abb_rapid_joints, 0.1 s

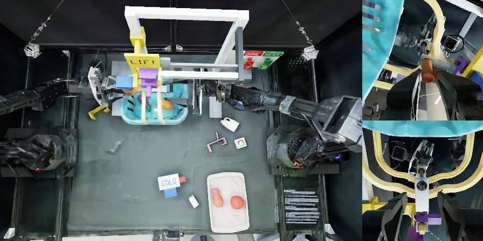R joints -36 10 34 -44 -53 28, 190 9 227, 2 100 -2, -100 2 -2, 43. L joints 61 1 55 -113 73 36, 196 152 207, -1 -100 -1, 40 -2 92, 16. Camera 1 -1 899, 14 -3 -99, 0 -100 3
T_ROB_R: MoveAbsJ [-35.5,10.2,34.2,-43.6,-52.7,27.9], vmax, fine, tool0;
T_ROB_R: g_MoveTo 43.2;
T_ROB_L: MoveAbsJ [61.2,0.6,55.1,-113.0,72.7,35.8], vmax, fine, tool0;
T_ROB_L: g_MoveTo 15.7;

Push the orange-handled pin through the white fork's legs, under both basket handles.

T_ROB_R: MoveAbsJ [-35.8,9.6,34.5,-43.0,-53.1,27.2], vmax, fine, tool0;
T_ROB_R: g_MoveTo 44.1;
T_ROB_L: g_MoveTo 0.0;
